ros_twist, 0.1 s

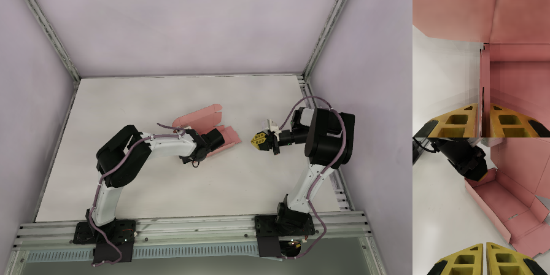R 285 -227 110, 8 93 -35, 100 -9 -1, 0. L 302 27 32, 52 24 -82, 40 -92 -1, 6. Camera -179 -23 900, 53 -3 -85, -4 -100 1

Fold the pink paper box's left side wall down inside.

right_twist: {linear: {x: 0.000, y: 0.000, z: 0.000}, angular: {x: 0.00, y: 0.00, z: 0.00}}
right_gripper: {position: 0.000}
left_twist: {linear: {x: 0.021, y: 0.046, z: 0.036}, angular: {x: 0.02, y: -0.02, z: -0.53}}
left_gripper: {position: 0.000}
